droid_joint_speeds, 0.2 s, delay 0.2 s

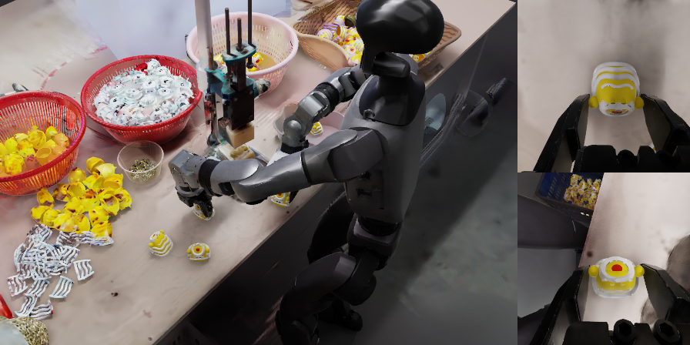R joints -48 -28 65 -18 26 63 24, 179 29 29, -2 48 -88, 100 1 -1, 49. L joints -69 37 -73 57 -4 -9 -68, 330 147 28, -5 -17 -98, -97 26 1, 48. Camera -149 805 1004, 31 -61 -73, -90 -44 0

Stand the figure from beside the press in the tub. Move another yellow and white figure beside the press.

[-0.18, -0.06, -0.42, -0.61, 0.33, 0.73, 0.03, 0.58, -0.11, 0.61, 0.09, -1.23, -0.11, 0.74, -0.25, 0.58]
